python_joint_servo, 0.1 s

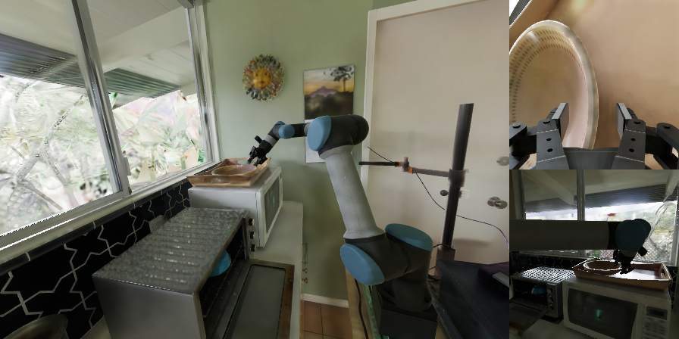R joints -233 -62 62 -90 -46 -24, 666 -364 377, 55 42 -72, -27 -72 -64, 45. Camera 228 660 597, 37 -90 -22, -93 -37 -7
arm.servo_j([-4.059, -1.075, 1.078, -1.573, -0.795, -0.424])
arm.gripper.move(0.045)

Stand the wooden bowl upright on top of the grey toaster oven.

arm.servo_j([-4.040, -1.068, 1.106, -1.626, -0.795, -0.398])
